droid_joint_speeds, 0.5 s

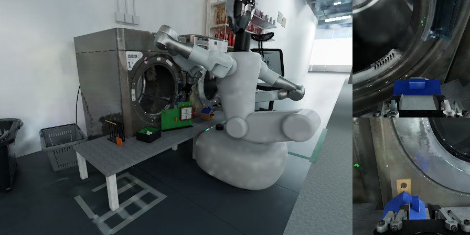R joints 59 -72 -139 134 23 -6 4, 337 -287 373, 93 1 -37, 1 -100 -1, 34. L joints -60 -51 99 -135 -141 -1 -55, 429 56 472, 58 -21 -79, -33 -94 0, 54. Camera -569 1156 758, 67 -68 -29, -71 -70 1

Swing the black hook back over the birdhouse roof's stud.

[-0.19, -0.02, -0.16, -0.22, -0.11, 0.48, 0.02, 0.73, 0.00, 0.00, 0.00, 0.00, 0.00, 0.00, 0.00, 0.45]
